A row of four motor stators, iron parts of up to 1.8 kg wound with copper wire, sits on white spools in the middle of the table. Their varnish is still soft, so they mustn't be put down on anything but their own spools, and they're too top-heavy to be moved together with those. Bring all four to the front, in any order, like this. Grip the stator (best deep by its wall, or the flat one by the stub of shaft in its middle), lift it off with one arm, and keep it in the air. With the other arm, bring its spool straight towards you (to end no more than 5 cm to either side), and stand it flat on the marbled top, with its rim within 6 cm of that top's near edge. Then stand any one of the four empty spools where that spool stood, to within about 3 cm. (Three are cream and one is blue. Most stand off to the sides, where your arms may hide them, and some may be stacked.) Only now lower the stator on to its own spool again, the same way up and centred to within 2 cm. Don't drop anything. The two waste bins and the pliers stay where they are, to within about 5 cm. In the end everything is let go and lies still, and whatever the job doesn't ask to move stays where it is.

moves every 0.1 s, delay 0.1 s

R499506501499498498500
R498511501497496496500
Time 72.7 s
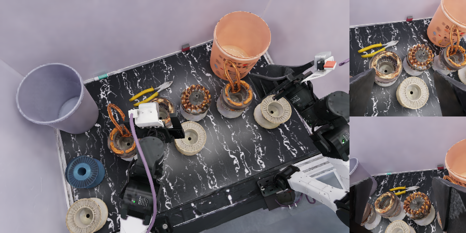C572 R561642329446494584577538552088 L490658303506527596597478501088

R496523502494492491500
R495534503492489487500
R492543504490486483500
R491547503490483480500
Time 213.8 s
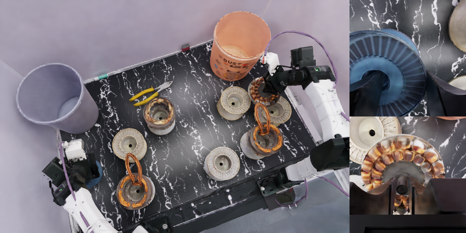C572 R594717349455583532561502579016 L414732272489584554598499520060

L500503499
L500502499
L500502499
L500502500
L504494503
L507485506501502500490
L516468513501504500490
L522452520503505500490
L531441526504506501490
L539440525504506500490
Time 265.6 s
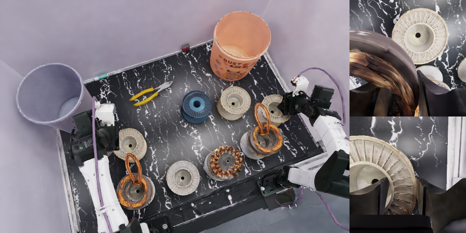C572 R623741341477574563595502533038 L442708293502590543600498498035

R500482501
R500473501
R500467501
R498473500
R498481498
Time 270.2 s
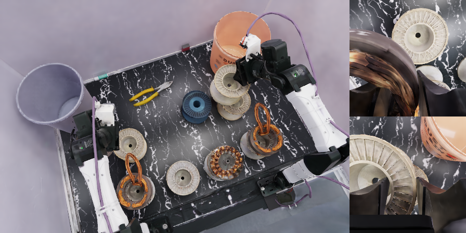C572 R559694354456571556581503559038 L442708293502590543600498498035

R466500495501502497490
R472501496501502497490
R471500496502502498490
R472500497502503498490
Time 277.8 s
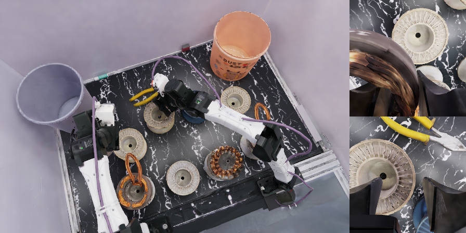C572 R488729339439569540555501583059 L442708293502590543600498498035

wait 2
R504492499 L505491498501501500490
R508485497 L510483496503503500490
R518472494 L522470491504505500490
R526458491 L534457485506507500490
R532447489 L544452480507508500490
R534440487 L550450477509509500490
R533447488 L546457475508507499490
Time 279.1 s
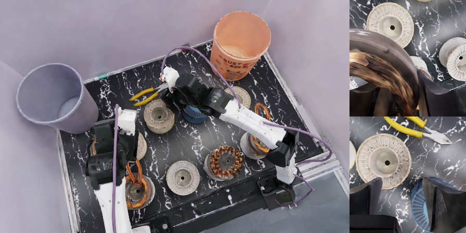C572 R497710335439568541556501583059 L464692283509587549599499483035

R516489495 L541495482500503499490
R514488496 L536498482500502501490
R513487497 L536504480498502501490
R512486497 L536509479497501501490
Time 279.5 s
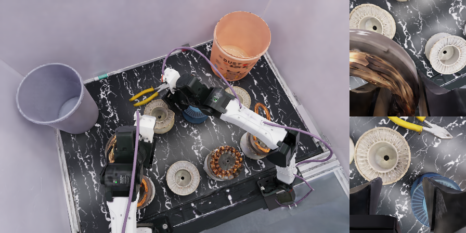C572 R498711334440569540556501583059 L479689277515585550597498475035

R511486497 L531513482496500502490
R510487498 L532517483496501502490
R508492499 L532519485496502503490
R504500500 L528520488496501504490
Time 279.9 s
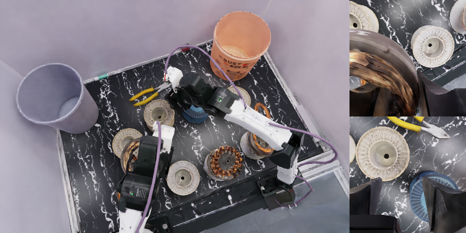C572 R501706334439567541556500583059 L490691270518587546595497469035

R501507500 L529523490497502504490
R499509499 L528527492497502504490
R498507500 L524528494498502505490
R498506500 L524533494497502505490
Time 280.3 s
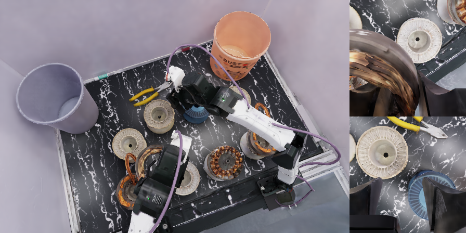C572 R501706334439568541555500583059 L502697264522589541592496460035

R498506500 L523536494498503506490
R498505500 L520536495498502506490
R498505500 L519539494498503506490
R498505500 L518540493498503506490
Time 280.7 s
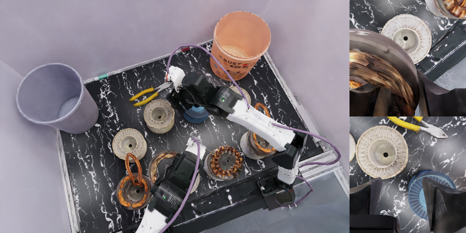C572 R501706334439568541555500583059 L510707260524590536588496453035

R498505500 L515539494499503506490
R498505501 L513539494499503506490
R499505501 L510536495499502506490
R499504501 L507532497500501506490
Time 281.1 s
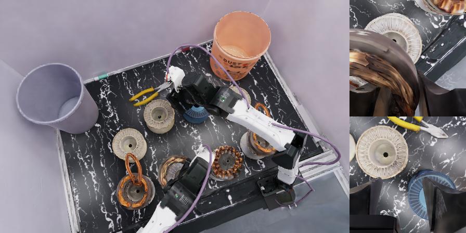C572 R501706334439568540555500583059 L516716257526591533585495447035

R499502501 L504528497500500506490
L501525498500499506490
L498523498499499507490
L496521498499498507490
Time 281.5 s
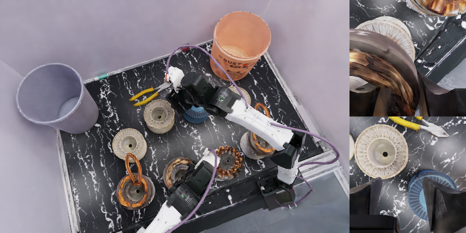C572 R501708334440569540555500583059 L519721256528590533583495444035

L495521498499498508490
L495521498499498508490
L495522497498499508490
L494522497498499508490
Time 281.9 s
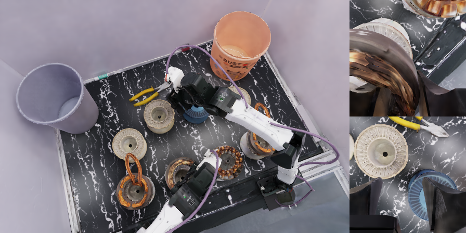C572 R501708334440569540555500583059 L521723256529590533582495443035

L493521498498498508490
L492519498498498508490
L492516498498498508490
L491515498498498508490
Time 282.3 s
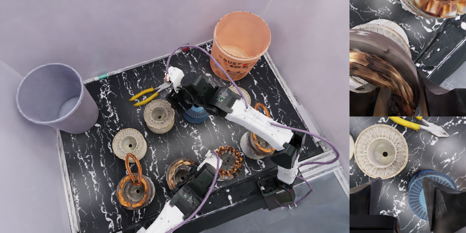C572 R501708334440569540555500583059 L521724256529590533582495443035

L491515498498498508490
L491515497498498509490
L491514497498498508490
L492512498498498507490
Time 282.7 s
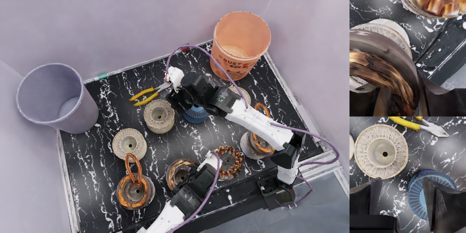C572 R501708334440569540555500583059 L521726255527590533582497443035

L493509499498498506490
L494506499498498504490
L495503499498499503490
L496501497
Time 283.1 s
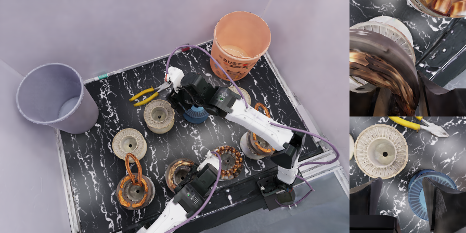C572 R501708334440569540555500583059 L520728256523592533583499444035

L497500497
L497500497
L497500498
hold
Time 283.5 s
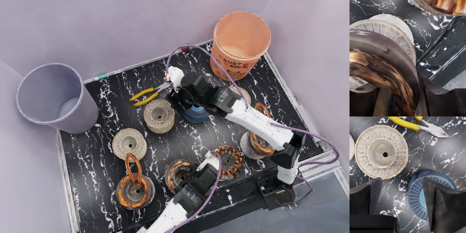C572 R501707334439569540555500583059 L519728255522592532583500444035

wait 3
L501498501
L501499501
L501499501
L501498501
L502498500
L502503502
L503507503
L503514504
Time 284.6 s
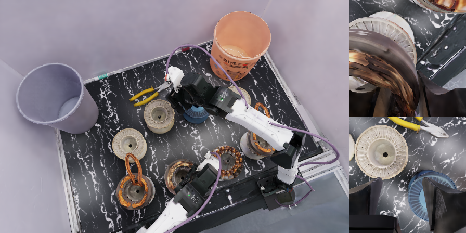C572 R501707334439569540555500583059 L519729255521593531583500444035

L504520505
L504522504
L502522503
L502518502
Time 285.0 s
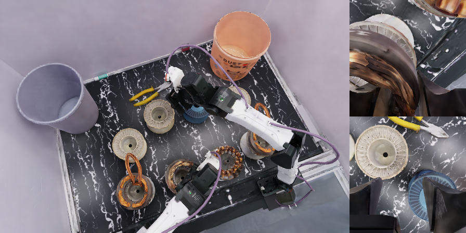C572 R501707334439569540555500583059 L519733255520593531583500444035

L502514502
L502510502502501498523
L502509502502501499523
L501507501501501499522
